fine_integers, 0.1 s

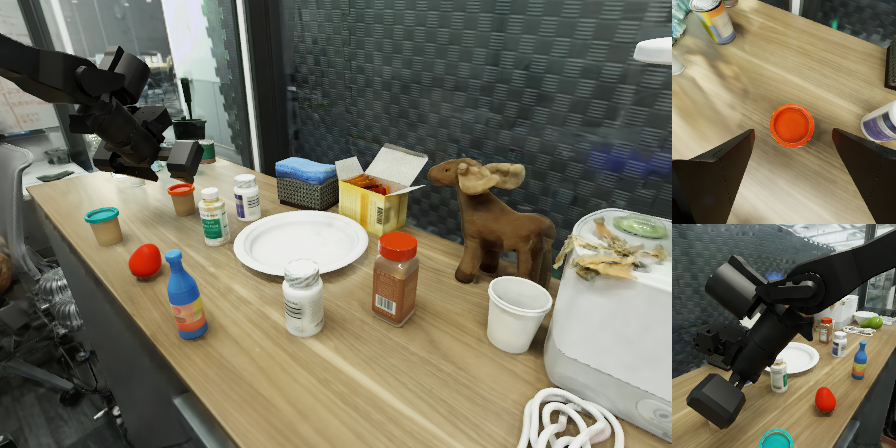R 509 307 82, 55 33 -77, 52 -86 0, 73. Camera 252 -370 308, 65 62 -45, 69 -72 -1
50868,30727,8167,-26890,-7475,-9809,7280

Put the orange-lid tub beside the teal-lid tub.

51194,30693,8070,-26919,-7400,-9841,7283
